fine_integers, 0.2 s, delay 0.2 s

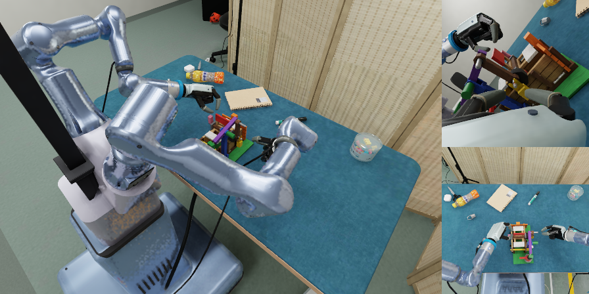R 417 -176 128, -7 99 -15, 62 -7 -78, 25, tips -6 73 133, -4 121 140, -12 86 85, -30 85 81, -49 91 78. L 398 8 174, 0 -77 -64, 100 5 -6, 16, tips -8 74 133, -6 116 140, 5 86 86, 23 87 81, 41 93 79. Camera -130 -521 780, 49 47 -73, 68 -73 0
41687,-17609,12818,-16213,-6196,-4292,2467,-574,7257,13299,-414,12062,13981,-1211,8596,8509,-3006,8548,8061,-4916,9100,7792,39775,767,17399,16459,17723,-8285,1644,-808,7402,13306,-591,11628,13972,472,8598,8565,2260,8702,8101,4117,9344,7852

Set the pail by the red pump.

40862,-20472,13413,-17067,-9328,-5265,3005,-574,7339,13276,-410,11986,13954,-1215,8595,8523,-3007,8548,8063,-4916,9100,7794,39780,779,17405,16458,17722,-8292,2135,-809,7467,13285,-589,11573,13949,472,8598,8564,2261,8701,8107,4117,9344,7853
